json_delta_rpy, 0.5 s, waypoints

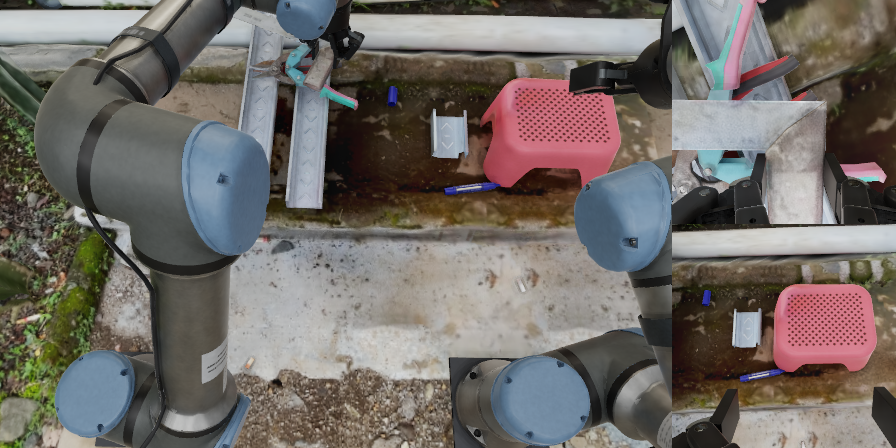R 370 -376 411, 47 0 -88, -2 -100 -1, 88. L 642 5 129, 3 7 -100, -37 -92 -8, 40. Camera -34 -37 973, 36 2 -93, 2 -100 -1

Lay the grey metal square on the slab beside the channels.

{"left": {"position": {"x": -9.8, "y": 162.4, "z": -0.9}, "rotation": {"roll": -2.1, "pitch": 1.0, "yaw": 13.7}, "grip": 0.00}}
